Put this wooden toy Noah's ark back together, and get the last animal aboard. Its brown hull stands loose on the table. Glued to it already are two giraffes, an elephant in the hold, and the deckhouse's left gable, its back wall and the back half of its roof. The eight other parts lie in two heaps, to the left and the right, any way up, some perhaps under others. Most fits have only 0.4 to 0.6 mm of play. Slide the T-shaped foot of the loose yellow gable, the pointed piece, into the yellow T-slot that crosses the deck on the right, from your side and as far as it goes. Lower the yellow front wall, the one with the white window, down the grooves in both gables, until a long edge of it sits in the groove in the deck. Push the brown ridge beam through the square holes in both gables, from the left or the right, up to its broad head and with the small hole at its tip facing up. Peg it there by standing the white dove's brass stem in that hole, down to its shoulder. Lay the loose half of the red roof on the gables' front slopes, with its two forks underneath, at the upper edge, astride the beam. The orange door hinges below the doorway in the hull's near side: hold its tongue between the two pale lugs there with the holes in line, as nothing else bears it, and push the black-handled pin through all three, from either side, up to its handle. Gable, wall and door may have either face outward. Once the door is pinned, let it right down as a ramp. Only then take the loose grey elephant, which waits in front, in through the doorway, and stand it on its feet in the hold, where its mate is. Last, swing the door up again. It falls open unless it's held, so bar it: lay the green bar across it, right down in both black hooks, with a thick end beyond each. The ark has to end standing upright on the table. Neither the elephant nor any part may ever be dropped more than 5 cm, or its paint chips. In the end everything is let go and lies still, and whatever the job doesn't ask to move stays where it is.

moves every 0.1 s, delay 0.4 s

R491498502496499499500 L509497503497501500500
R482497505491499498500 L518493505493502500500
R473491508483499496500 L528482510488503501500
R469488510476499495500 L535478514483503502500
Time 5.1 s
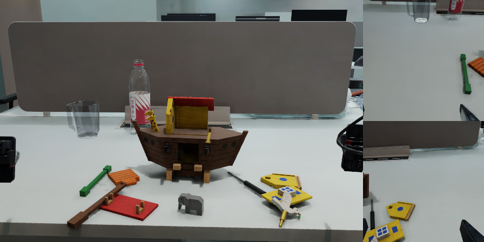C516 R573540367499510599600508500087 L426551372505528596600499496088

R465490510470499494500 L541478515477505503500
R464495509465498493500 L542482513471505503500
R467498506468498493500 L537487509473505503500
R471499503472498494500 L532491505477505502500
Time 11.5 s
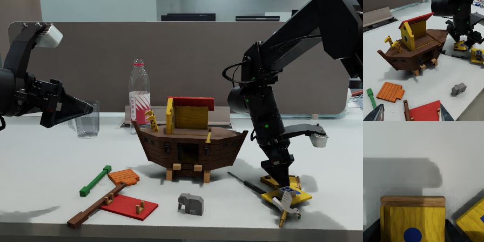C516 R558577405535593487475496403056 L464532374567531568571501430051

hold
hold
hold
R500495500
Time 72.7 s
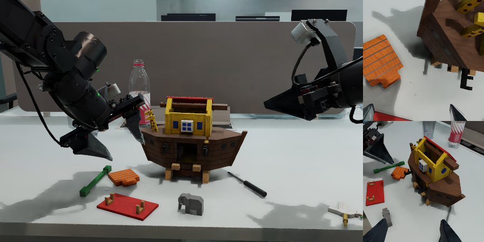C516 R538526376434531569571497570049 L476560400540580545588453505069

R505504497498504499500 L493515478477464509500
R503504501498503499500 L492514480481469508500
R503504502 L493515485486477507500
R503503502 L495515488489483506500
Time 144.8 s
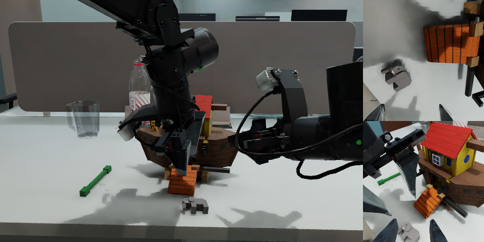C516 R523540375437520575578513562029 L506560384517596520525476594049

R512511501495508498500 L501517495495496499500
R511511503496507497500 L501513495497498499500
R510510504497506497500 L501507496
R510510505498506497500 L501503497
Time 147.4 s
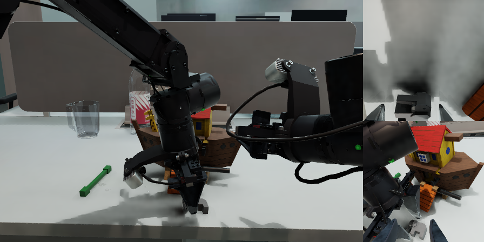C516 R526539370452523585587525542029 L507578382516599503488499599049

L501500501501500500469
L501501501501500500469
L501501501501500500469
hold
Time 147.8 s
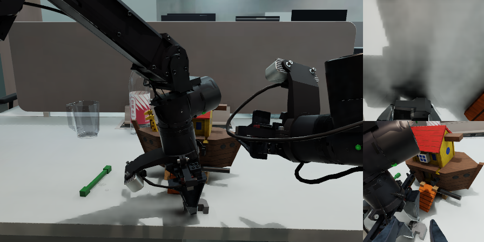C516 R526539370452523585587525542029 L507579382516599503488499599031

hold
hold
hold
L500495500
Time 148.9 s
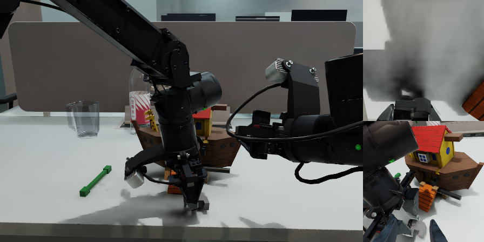C516 R526539370452523585587525542029 L507577382516599504488498599031

R452491498502502504500 L494472510533528482490
R457491500501503504500 L496472509534529481490
R466493504501502503500 L496472508535530481490
R473496506 L495470507536530481490
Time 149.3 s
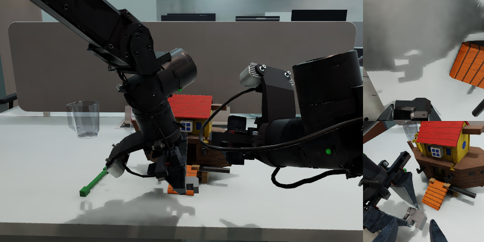C516 R515540368452526584587523543029 L503567381533592522508474596031

R484498508 L495468506535529482490
R490498508 L494468505535529483490
R495497506 L494470503531525485490
R497496502 L494472501528522486490
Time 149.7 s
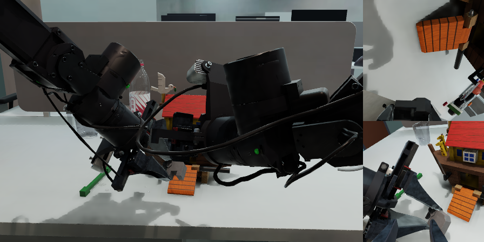C516 R500539369452524584587523543029 L498559382562569536527437573031

R497496500 L495476499522518489490
R497496500 L494479499518515491490
R497496500 L496483499513511494490
R498496500 L497486499510508496490
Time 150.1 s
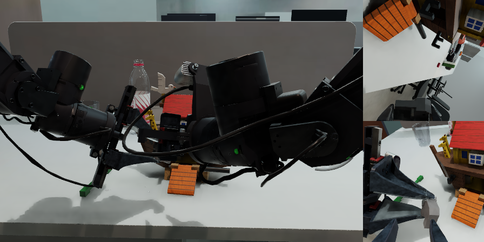C516 R497540371453524585588524542029 L494551383585541533528411537031

R498498500 L499489499507505497490
L500492500505503498490
L501493500504502498490
L501494500504502499490
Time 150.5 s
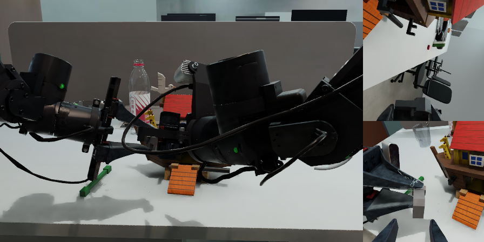C516 R497539372453523585588524542029 L491546382593527525523404518031

L501494500503502499490
L501495500503502499490
L501496500
L500497501
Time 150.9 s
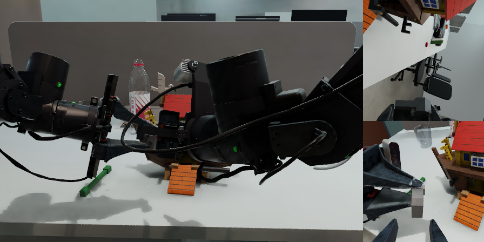C516 R496539372452523585587525542029 L491545382594526524522404515031

L500498501
hold
hold
hold
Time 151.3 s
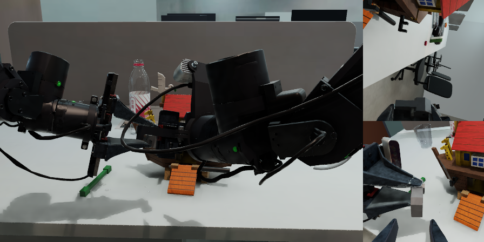C516 R496539372452523585587525542029 L491544382594525523522403513031

R497502506
R494503510
R493503511
R495502509
R496502507501500500500
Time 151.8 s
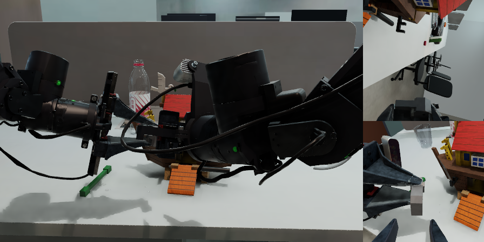C516 R496539372452523585587525542029 L491544382594524523522403512031

R496502507
R496501507
R498500505
R498501504
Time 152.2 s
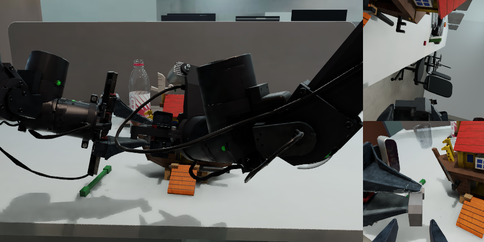C516 R494541376452523585587525542029 L491544382594524523522403512031

R498501505
R499501503500500500470
R500500502500501500470
R500500501500500500484
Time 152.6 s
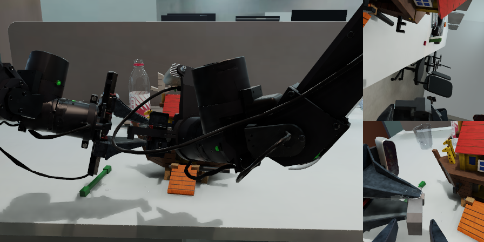C516 R492541378452522585587525542029 L491544382594524523522403512031

R500500500500500500488
R500500500500500500488
R500500500500500500488
hold
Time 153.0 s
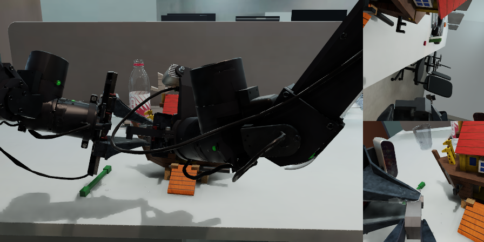C516 R492541379453522585587525542013 L491544382594524524522403512031

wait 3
L500500500500500500519
L501500499499500500519
L496500499500500500516
L492499498
R503499496 L486497495501500501500
R506499492 L483496493501500502500
R509507497500505498490 L479494491509501506500
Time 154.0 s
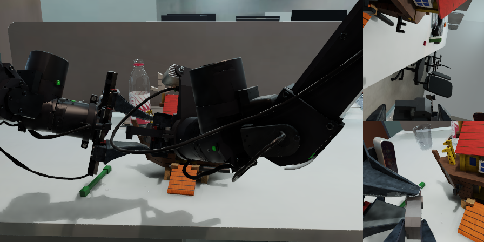C516 R492541379453522585587525542013 L491543382594524523522403512048

R512515505501510496490 L477493489516502510500
R513523514502518493490 L475491487525502516500
R512525519503525491490 L473490486530502519500
R512526522504531490490 L473490488534502522500
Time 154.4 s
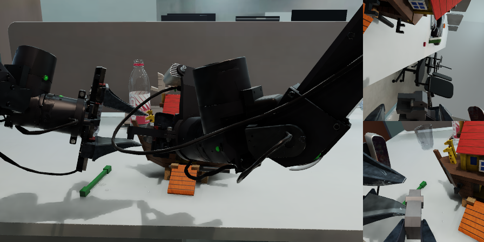C516 R493541377453522585587525542013 L486541382594524525523403508049

R514526524504534489490 L474492490535502523500
R515525522503531489490 L474491490536502523500
R515523520503527489490 L474490491536502523500
R514517518502519492490 L475491490534501522500
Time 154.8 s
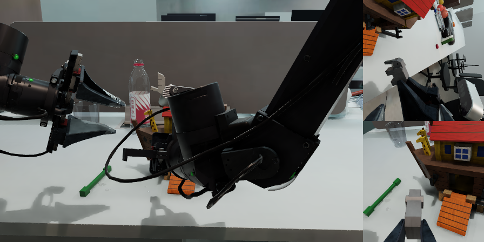C516 R495550382476524594597515521013 L476536378589530533539412474049

R513513517501513494490 L476491490533501521500
R510505513501508497490 L478491491528501519500
R508502510501504497490 L479492492524501516500
R506500505501502498490 L483494492518502512500
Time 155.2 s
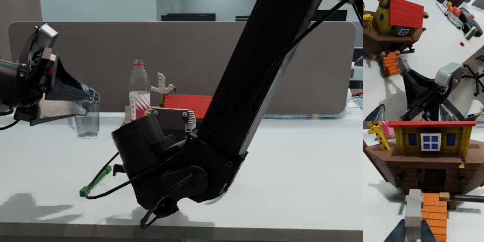C516 R498559391513521597599503487013 L466531375582533547557447437049

R504500502 L487494492513502509500
R503500499 L491496493508502506500
R503501499 L493497495505502504500
R503501499 L497499496502502502500
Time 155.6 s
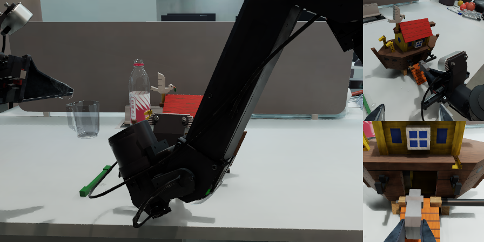C516 R500561395521519596598500479013 L458526373576530558564483425049

R503501499 L500500497
R503501499
R503501499
hold
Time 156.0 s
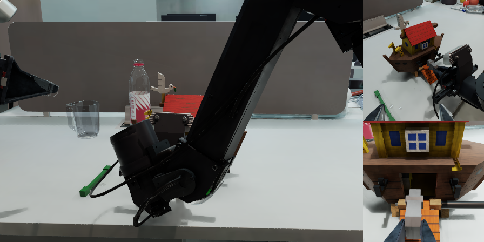C516 R500561396521519596598501479013 L453524371574527561564501423049

hold
hold
hold
hold
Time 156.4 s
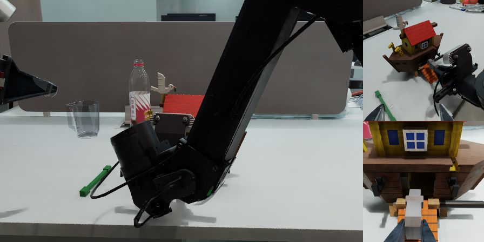C516 R501561396522519596598500478013 L453524371574528561563502422049

R500500506499500499490
R501500511
R502499518
R501500522
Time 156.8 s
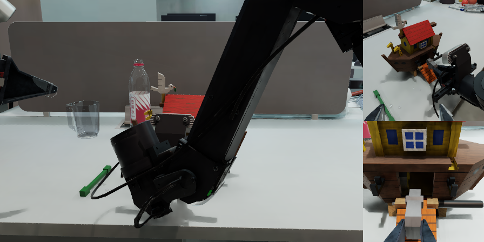C516 R501561396522519596597499478013 L453524371575528561563501422049

R500499524
R499498522
R498498515
R497498513
